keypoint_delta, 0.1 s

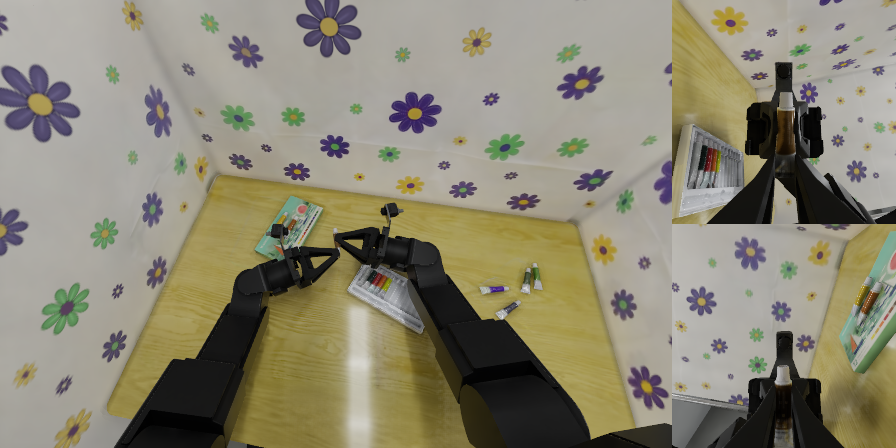R 13 548 291, -97 -5 24, -1 98 18, 11. L -1 554 259, 93 -7 37, 0 -98 -18, 15. Base. Camera 678, 0 86 51, 100 -1 0

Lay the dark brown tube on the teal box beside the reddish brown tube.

R500500500500511503500489499 L500498502501509501501491497 B500500500
